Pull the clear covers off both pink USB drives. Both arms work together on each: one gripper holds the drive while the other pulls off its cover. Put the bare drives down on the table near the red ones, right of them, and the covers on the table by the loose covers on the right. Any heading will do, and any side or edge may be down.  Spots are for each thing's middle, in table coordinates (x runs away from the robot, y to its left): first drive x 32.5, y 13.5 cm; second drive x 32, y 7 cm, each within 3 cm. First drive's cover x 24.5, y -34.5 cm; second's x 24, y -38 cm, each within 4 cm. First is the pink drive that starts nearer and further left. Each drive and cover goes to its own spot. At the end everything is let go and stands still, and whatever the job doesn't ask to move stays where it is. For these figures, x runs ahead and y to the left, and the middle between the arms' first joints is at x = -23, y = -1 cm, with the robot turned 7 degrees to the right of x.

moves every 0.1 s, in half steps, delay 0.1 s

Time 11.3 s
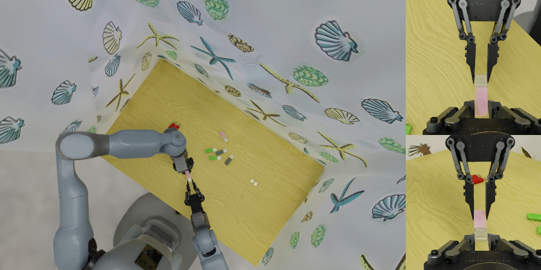C585 R477846231477557579596500528018e528806087 L475845236512590459404500471019e387732263

R498498500500500500483
R500500498
hold
R502500492 L498500502
R503500486e532470498
R507500476e542458492 L497500510
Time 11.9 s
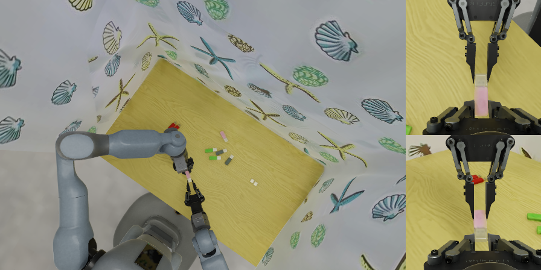C585 R477845230477557579596500528018e529805086 L475845235512590458404500472019e387732263

R510502467 L495502520
R534506462498510498490 L490506539502494502490
R554502463498522500490 L492502537500492502490
R535500476500514500490 L495502522
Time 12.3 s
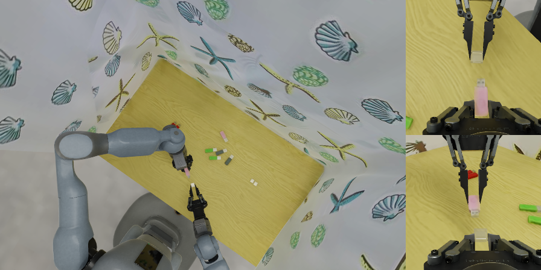C585 R482846223482557580597499523018e534798081 L474845240513590459405499470019e386732263

R535500486500512500490e515470485 L495504522500496500490
R557502487500518500490e519466485 L494504532
R571504484500520500490 L490506543500494500490
R545502489500512500490 L496504530e488512501
